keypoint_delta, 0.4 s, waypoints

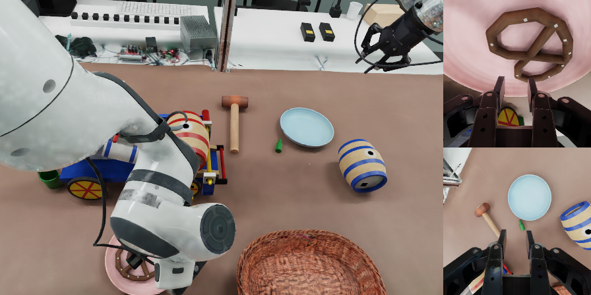R 432 407 692, -27 92 29, 73 39 -55, 29. L -120 688 289, -44 85 29, -57 -1 -82, 28. Camera 745, 8 75 66, 99 -10 0

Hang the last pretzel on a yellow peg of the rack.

R514483510507500503500497508 L502502500501500503496500495
